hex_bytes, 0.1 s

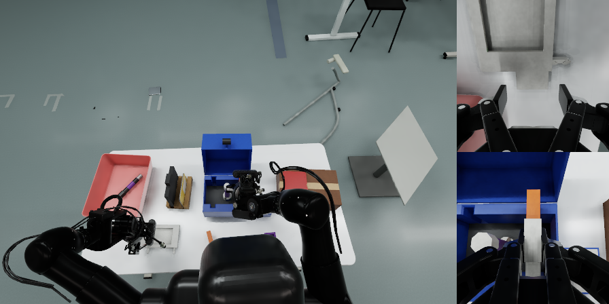R 45 999 406, -2 82 57, 100 2 0, 19. L -378 1107 205, -10 100 0, -2 0 -100, 65. Camera 1157, -1 87 49, 100 1 0

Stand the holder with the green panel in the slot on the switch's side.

8008008008008008009068008008008008008003F8
